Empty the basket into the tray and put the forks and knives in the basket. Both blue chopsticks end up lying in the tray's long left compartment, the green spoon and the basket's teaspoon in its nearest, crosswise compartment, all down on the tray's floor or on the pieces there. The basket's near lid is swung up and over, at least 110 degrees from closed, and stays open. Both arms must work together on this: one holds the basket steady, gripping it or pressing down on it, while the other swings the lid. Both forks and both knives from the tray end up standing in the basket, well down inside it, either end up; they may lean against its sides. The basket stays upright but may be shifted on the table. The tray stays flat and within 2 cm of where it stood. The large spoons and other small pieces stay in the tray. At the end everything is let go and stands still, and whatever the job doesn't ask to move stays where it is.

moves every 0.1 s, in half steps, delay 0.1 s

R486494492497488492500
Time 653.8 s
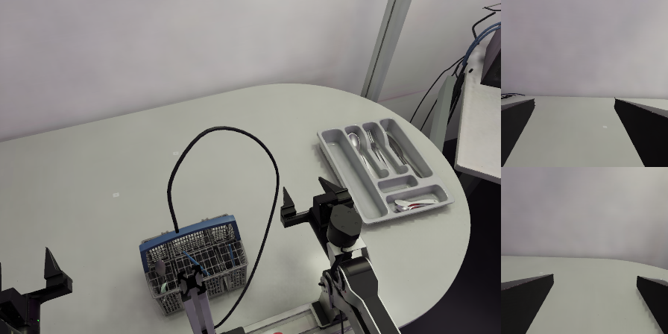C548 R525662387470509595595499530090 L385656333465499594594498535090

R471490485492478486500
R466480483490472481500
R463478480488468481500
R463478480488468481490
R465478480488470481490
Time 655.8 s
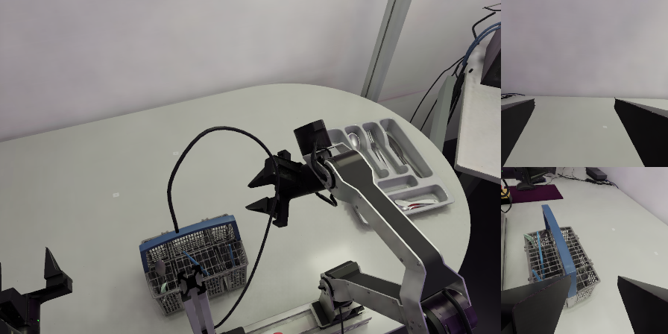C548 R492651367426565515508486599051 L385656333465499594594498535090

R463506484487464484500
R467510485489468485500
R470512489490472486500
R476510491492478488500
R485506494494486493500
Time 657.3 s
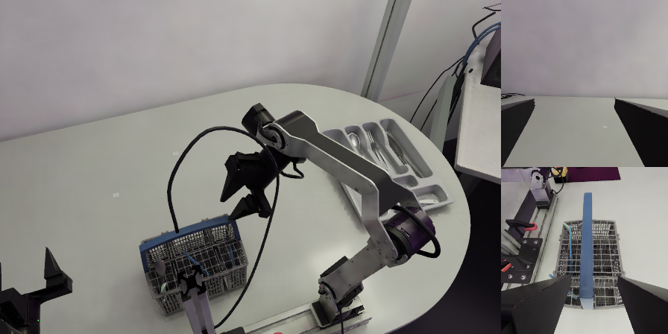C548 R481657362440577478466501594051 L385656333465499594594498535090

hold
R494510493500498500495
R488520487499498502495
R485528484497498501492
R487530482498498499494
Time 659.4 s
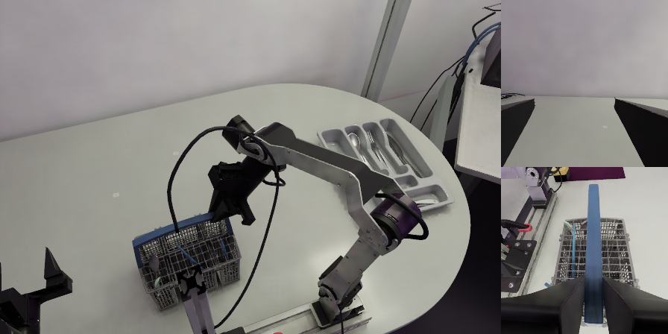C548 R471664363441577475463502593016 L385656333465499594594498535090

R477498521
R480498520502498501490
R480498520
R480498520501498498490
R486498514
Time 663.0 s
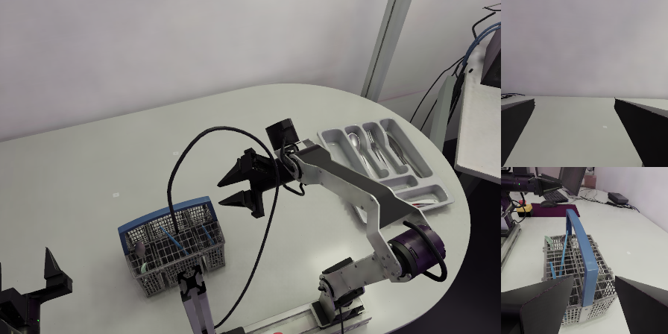C548 R478660374411546500494487599044 L385656333465499594594498535090

R529544457494512528500
R524542460495506519500
R517532466496504516500
R513524477496504511500
R505520481496500509500
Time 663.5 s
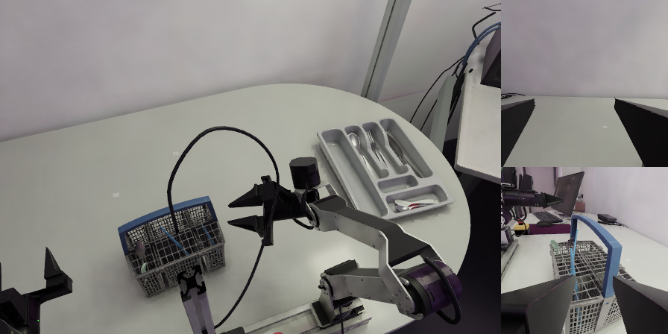C548 R483668366405530505502491600041 L385656333465499594594498535090

R500516483495498509500
R497514484495498507500
R497516486494498504500
R495514485495498507500
R496514483495498507500
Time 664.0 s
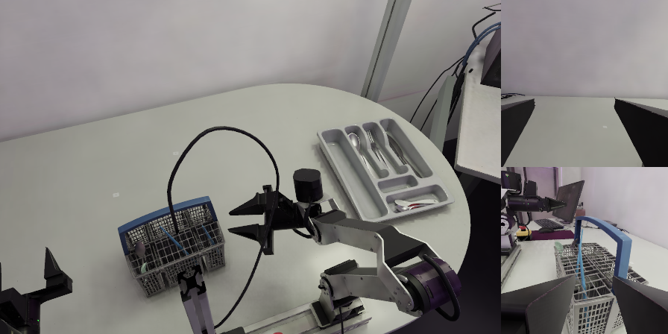C548 R482670364403523504503494600041 L385656333465499594594498535090

R497514484494498504500
R499510491
R500504496
R501502496
hold
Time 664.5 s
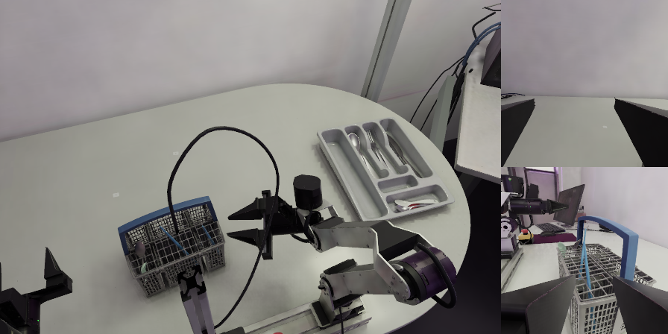C548 R482671362402522503502496600041 L385656333465499594594498535090

hold
hold
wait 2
R484500496506498500500
R468502494511498500500
R459506491513496499500
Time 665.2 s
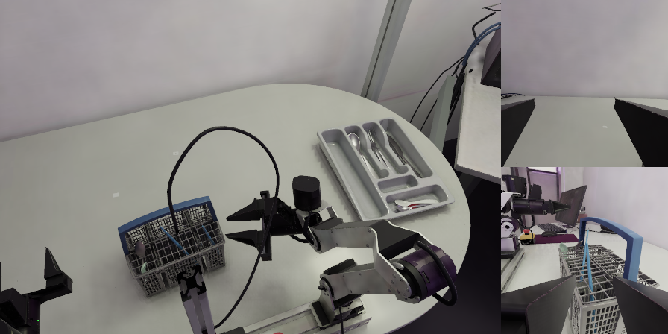C548 R479671361402521503501492600041 L385656333465499594594498535090

R457508490511496498500
R460510493507496498500
R461508496505498498500
R461508500
R461506500
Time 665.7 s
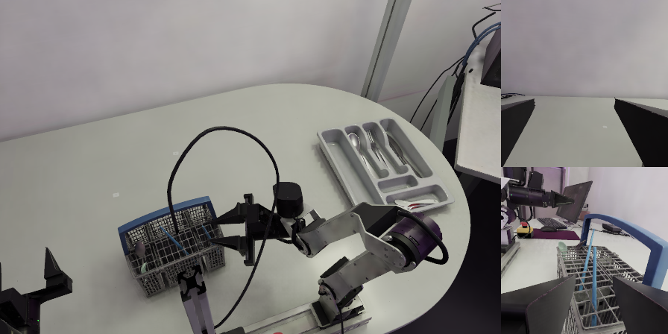C548 R470673359402522502499486599041 L385656333465499594594498535090

R476504502
R489502502
R497500503500500500460
R497498503500500500460
R497498503500500500474
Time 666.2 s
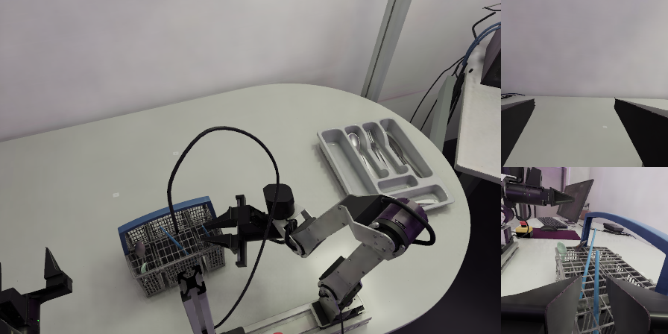C548 R467674359403523501498486599017 L385656333465499594594498535090

R498498506499502502494
R499498504
hold
hold
R505488504494498511498
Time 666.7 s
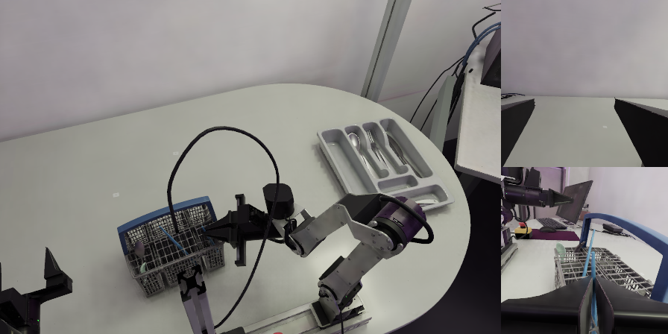C548 R467674360402522502499487599003 L385656333465499594594498535090

R511476511486498520498
R515458512485500518498
R514446508487500512498
R511420500496500509498
R507406498502500505498
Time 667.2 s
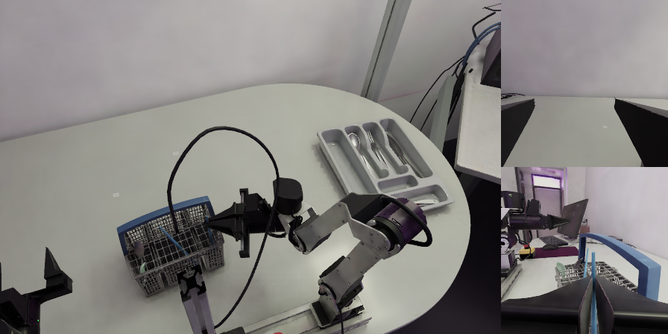C548 R469664361401511499499499600003 L385656333465499594594498535090

R506394496507500505498
R507388494506500507498
R506402496506500507498
R504418495505500504498
R503454497
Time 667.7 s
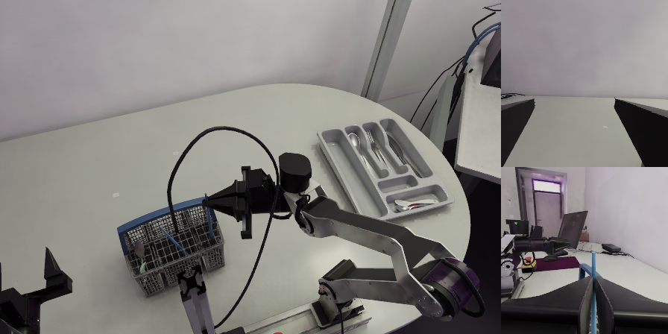C548 R470644361401510499499498600003 L385656333465499594594498535090

R503478499
R501496498
hold
hold
hold
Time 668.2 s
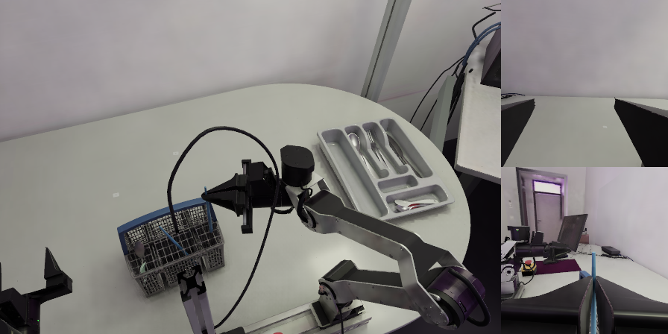C548 R471641360400509500499497600003 L385656333465499594594498535090

hold
R519500518498508495498
R539502534493516489498
R551500547492522486498
R553500548492524486498
R554506550492524486498
R554510548490524486498
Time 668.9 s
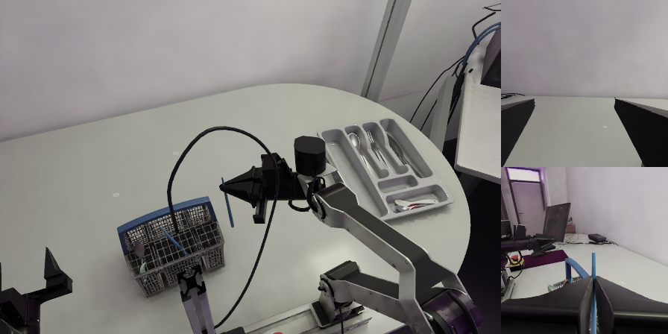C548 R482644370403522515516503599003 L385656333465499594594498535090

R554516550489522485498
R553518548489522485498
R552522550486522486498
R552526550484520485498
R552530550485520484498
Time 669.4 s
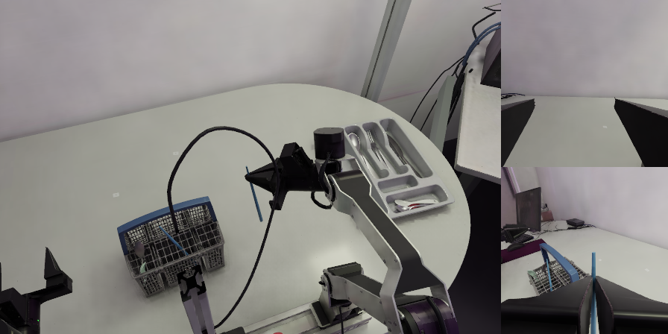C548 R495649381411536528534510594003 L385656333465499594594498535090

R551532547483520483498
R551532547483520483498
R553532548483520483498
R553534546481520482498
R553534546481518482498
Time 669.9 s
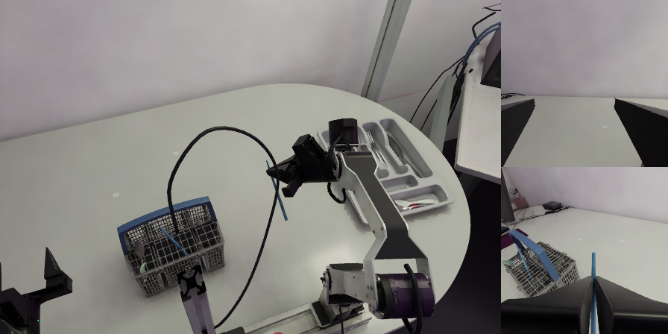C548 R505656390421551535548516586003 L385656333465499594594498535090

R553534546481518482498
R555534546481518482498
R554532544481516482498
R556532545481516482498
R556532545481516482498
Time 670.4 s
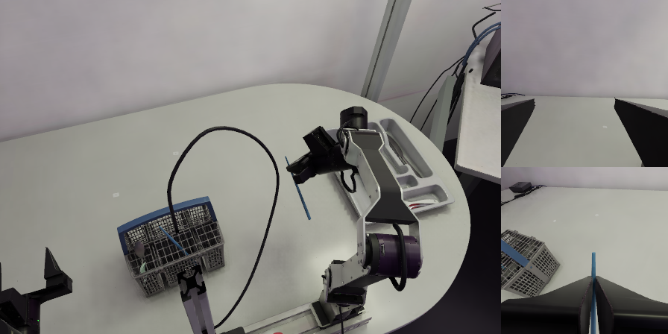C548 R518664400436568536563520575003 L385656333465499594594498535090

R556532545481516482498
R557532543481514482498
R557532543481514482498
R557532543481514482498
R557530543481514482498
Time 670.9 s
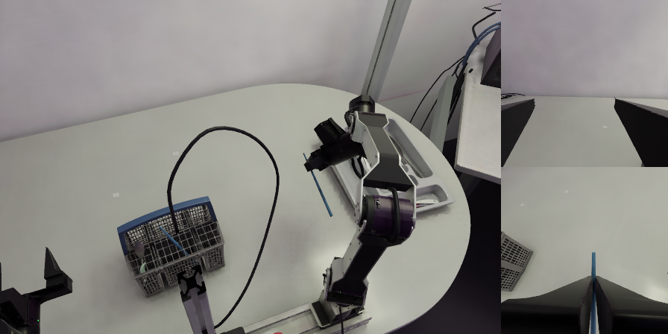C548 R533673411454583531576519562003 L385656333465499594594498535090

R557530543481514482498
R557532543482516485498
R557532543482516485498
R559534542481514482498
R558534543481514482498
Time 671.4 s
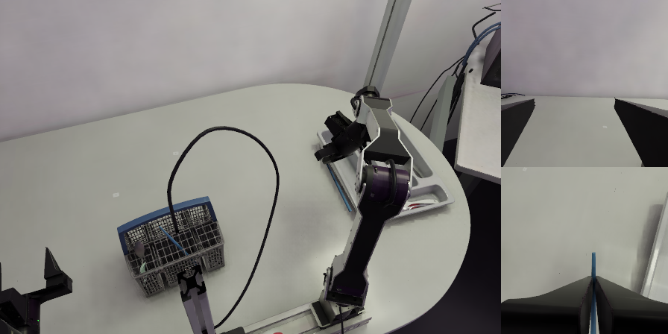C548 R547680420471593522585515550003 L385656333465499594594498535090

R557534543482514485498
R555536542482514485498
R555538542483514483498
R553542541481514482498
R554544539481516482498
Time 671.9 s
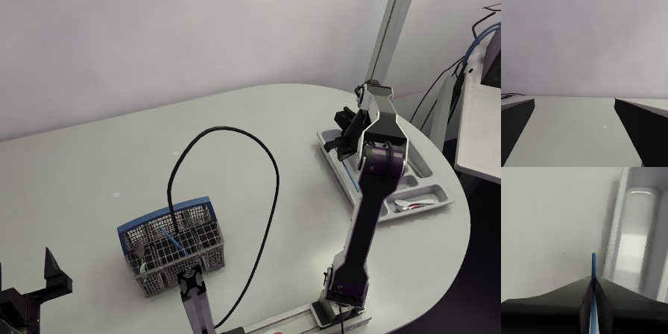C548 R560688429487599510592508537003 L385656333465499594594498535090

R547552535480516480498
R541558528477518476498
R521542519484510485498
R504542512493502495498
R502542505496502499498
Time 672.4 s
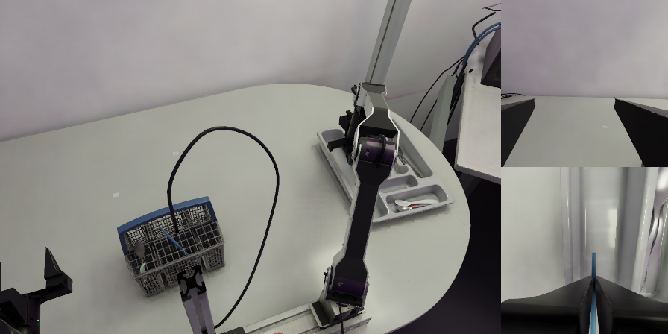C548 R568698434501600496596500527003 L385656333465499594594498535090

R503544503
R501538498
R501532496497502497498
R501528498
R498526499
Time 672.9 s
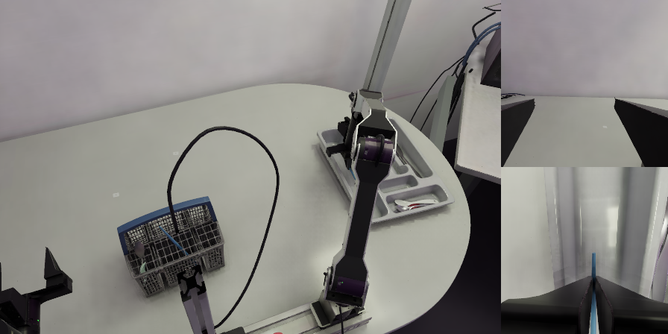C548 R569705435502600496597499525003 L385656333465499594594498535090

R498524499
R500524500
R500522500
R499524497
R501518498
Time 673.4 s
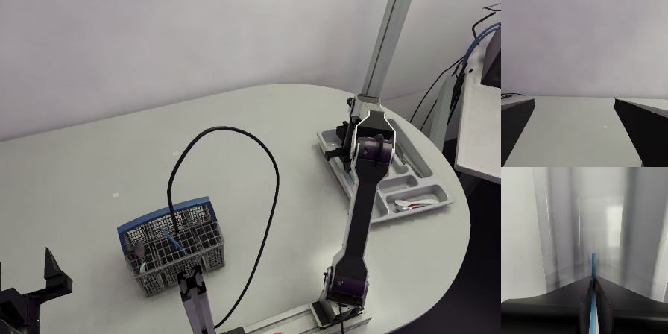C548 R569708435502600496597499525003 L385656333465499594594498535090

R501512498500500500514
R500506500500500500514
R500504500500500500511
R500504500
hold
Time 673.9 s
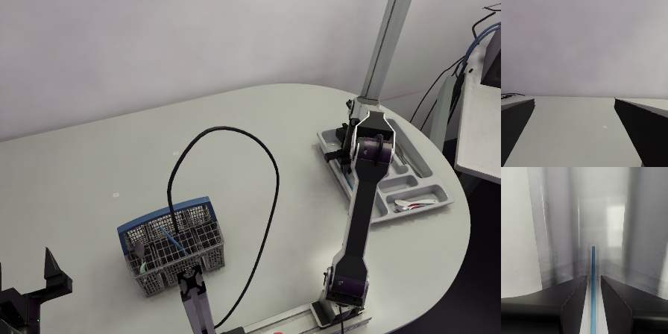C548 R569710435502600496597499525016 L385656333465499594594498535090

hold
hold
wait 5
R500472500
R500444500
R491418496507496503500
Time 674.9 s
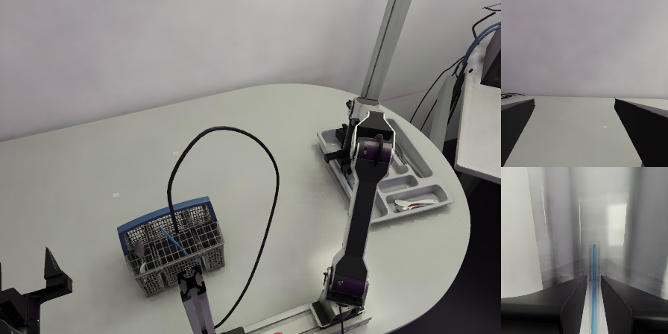C548 R568708433502600493597500525016 L385656333465499594594498535090

R484402496517492506500
R465422478518488509500
R452448463518486509500
R440468454516486508500
R437476451515488510500
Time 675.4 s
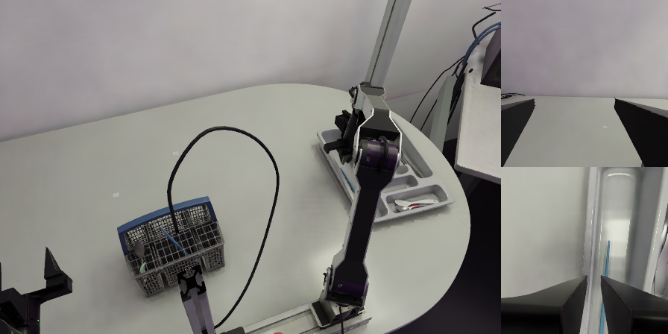C548 R561693429496600507594501533016 L385656333465499594594498535090

R436476450515488510506
R438478449514488508506
R437480451514488508506
R437482451515488510500
R437484451515488510500
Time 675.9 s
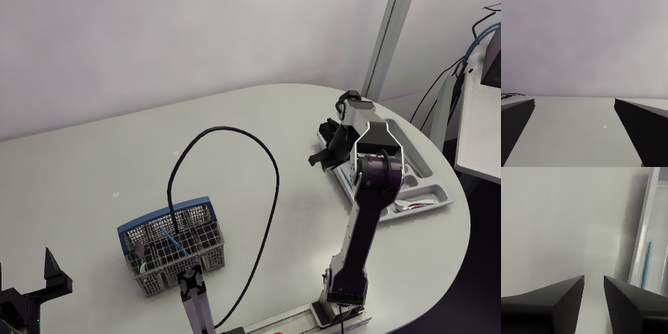C548 R547689419488598518591504542023 L385656333465499594594498535090

R437484451514490509500
R437486451514490509500
R437486451515488510500
R438486449517488511506
R438486449517488511506
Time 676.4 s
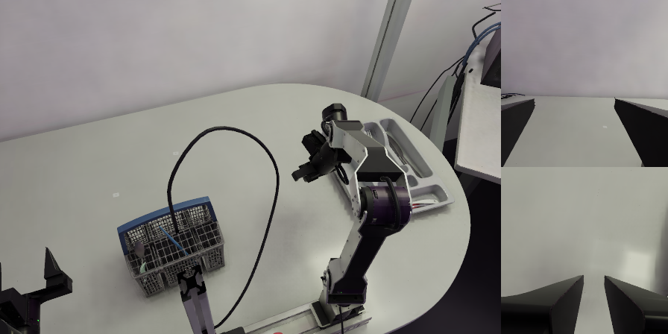C548 R531685408477593529586505552026 L385656333465499594594498535090

R438486449515488510506
R438486449515488510500
R438486449517486511500
R438486449517486513500
R440484450517486513500
